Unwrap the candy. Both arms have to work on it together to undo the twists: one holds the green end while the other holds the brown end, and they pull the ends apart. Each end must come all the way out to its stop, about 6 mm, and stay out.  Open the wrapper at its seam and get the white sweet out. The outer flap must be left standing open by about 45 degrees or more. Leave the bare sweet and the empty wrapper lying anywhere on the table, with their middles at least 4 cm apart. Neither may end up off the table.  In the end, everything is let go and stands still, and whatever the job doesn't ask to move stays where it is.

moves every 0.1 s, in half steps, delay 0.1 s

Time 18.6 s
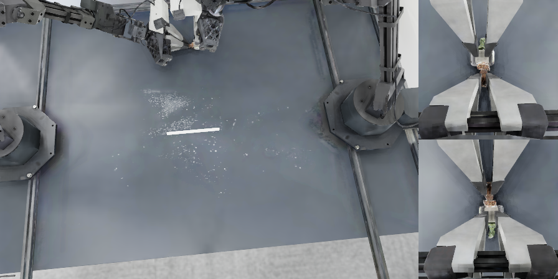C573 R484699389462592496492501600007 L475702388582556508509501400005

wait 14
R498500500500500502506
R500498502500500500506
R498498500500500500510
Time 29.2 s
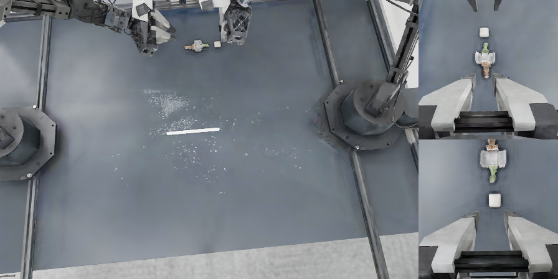C573 R502691390463593494491502600029 L467689387582556509510501400020

R494486505
R494490503
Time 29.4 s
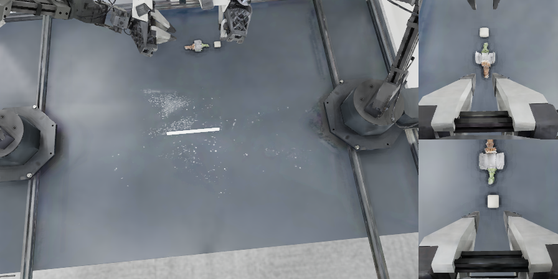C573 R501690390462592495491501600029 L467689387582556509510501400020

R496494502
hold
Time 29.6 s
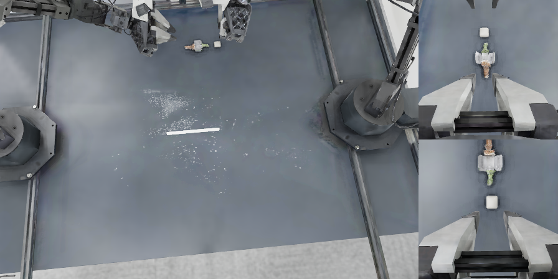C573 R501689391462592496491501600029 L467689387582556509510501400020

hold
hold
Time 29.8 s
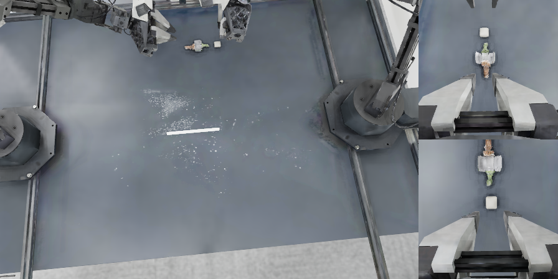C573 R501689391462592496491501600029 L467689387582556509510501400020

hold
hold
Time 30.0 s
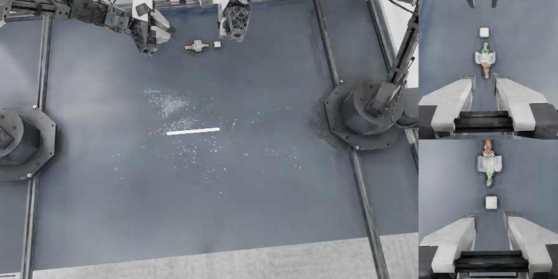C573 R501689391462592496491501600029 L467689387582556509510501400020

hold
hold
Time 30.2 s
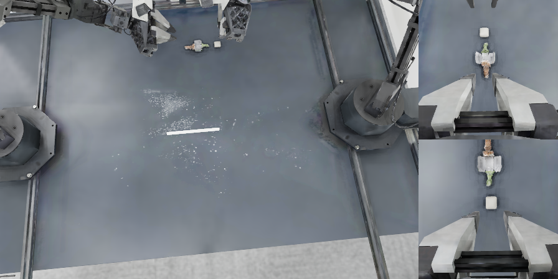C573 R501689391462592496491501600029 L467689387582556509510501400020

hold
hold
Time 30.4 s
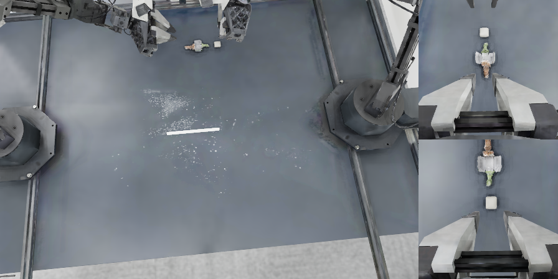C573 R501689391462592496491501600029 L467689387582556509510501400020

hold
hold
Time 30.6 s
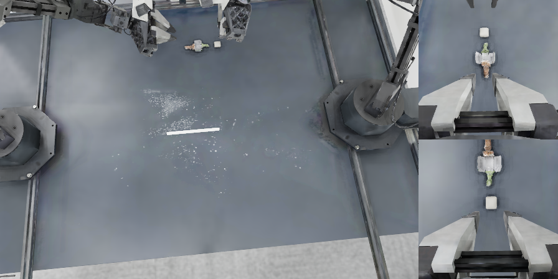C573 R501689391462592496491501600029 L467689387582556509510501400020

hold
hold
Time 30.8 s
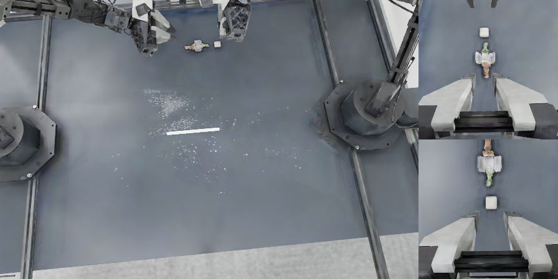C573 R501689391462592496491501600029 L467689387582556509510501400020

done
